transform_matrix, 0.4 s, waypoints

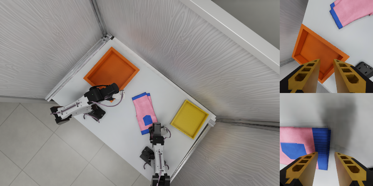R 158 -179 28, 5 8 -100, -53 -85 -9, 39. L 218 226 209, 36 -7 -93, -82 -51 -27, 29. Camera 235 24 1254, 8 6 -100, 63 -78 0
right matrix: 0.850 -0.525 0.048 0.158 -0.527 -0.846 0.078 -0.179 -0.001 -0.092 -0.996 0.028; gripper: 0.039
left matrix: 0.454 -0.816 0.357 0.218 -0.857 -0.509 -0.074 0.226 0.242 -0.273 -0.931 0.209; gripper: 0.029

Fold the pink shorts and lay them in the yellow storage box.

right matrix: 0.847 -0.530 0.039 0.157 -0.532 -0.842 0.087 -0.177 -0.014 -0.094 -0.995 0.017
left gripper: 0.030
